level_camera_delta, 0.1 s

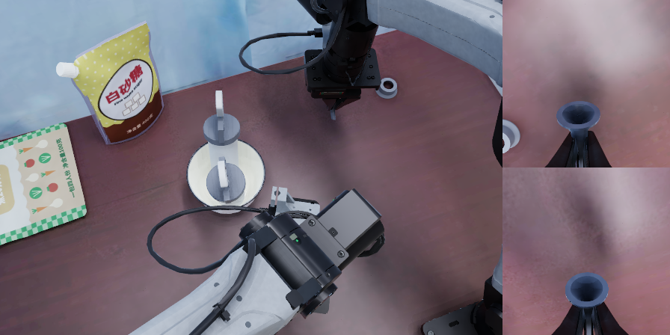R 128 624 401, 0 100 -1, 100 0 3, 8. L 42 623 121, 2 99 17, 99 0 -13, 7. Camera 710, 0 91 42, 100 0 0

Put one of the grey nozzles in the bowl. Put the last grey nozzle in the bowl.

R500500500500500500492 L468496487500500501493
